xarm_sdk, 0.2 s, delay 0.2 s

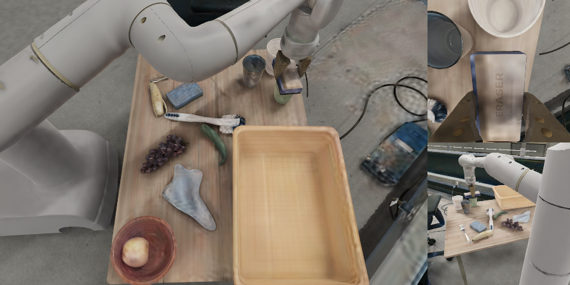R 801 141 116, -1 0 -100, 100 4 -1, 74. Camera 543 -423 774, 2 46 -89, 100 -6 -1
arm.set_servo_cartesian([800.6, 141.0, 116.0, -179.5, 0.2, 92.3])
arm.set_gripper_position(424)

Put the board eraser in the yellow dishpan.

arm.set_servo_cartesian([801.8, 141.7, 157.9, -179.7, 0.1, 92.5])
arm.set_gripper_position(194)
